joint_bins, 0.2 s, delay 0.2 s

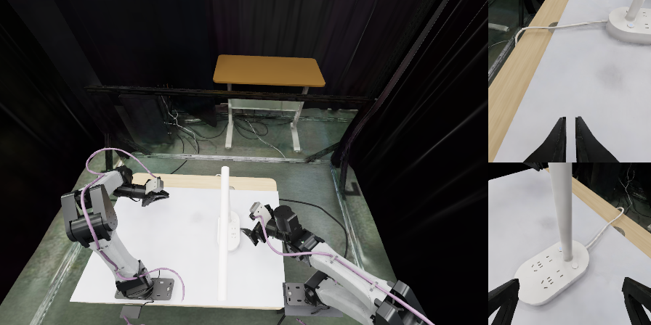R joints 39 58 27 0 -16 -9, 221 -68 164, 46 73 -50, 84 -54 -1, 90. L joints 22 110 73 -61 52 101, 343 305 110, 21 -77 -61, -97 -26 0, 7. Camera -87 -34 904, 62 0 -78, 3 -100 3

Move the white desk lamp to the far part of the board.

128 128 128 129 128 128 255 128 127 127 129 128 127 20
